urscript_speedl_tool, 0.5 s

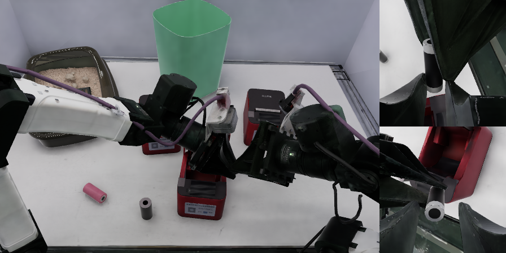R 127 520 389, -53 59 61, 81 57 16, 46. L 103 535 399, 91 32 -28, -29 -1 -96, 18. Camera 699, 2 72 69, 100 -2 0

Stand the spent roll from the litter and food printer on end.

speedl(in_tool([0.000, -0.001, 0.001, 0.00, 0.01, 0.01]), a=5) # right
rq_move(253) # right
speedl(in_tool([-0.003, -0.001, 0.000, 0.01, -0.01, -0.01]), a=5) # left
rq_move(255) # left
